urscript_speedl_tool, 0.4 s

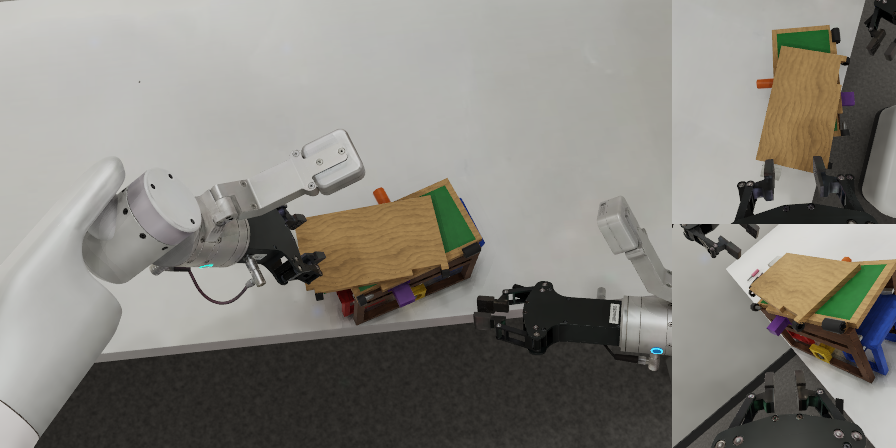R 164 969 303, -95 26 16, 27 48 83, 19. L -35 887 354, 47 83 30, 45 7 -89, 37. Camera 1060, 0 92 39, 100 0 0

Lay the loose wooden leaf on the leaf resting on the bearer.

speedl(in_tool([0.000, -0.001, 0.001, 0.00, 0.00, 0.00]), a=5) # right
rq_move(186) # right
speedl(in_tool([-0.057, -0.047, 0.010, -0.33, 0.07, 0.34]), a=5) # left
rq_move(122) # left
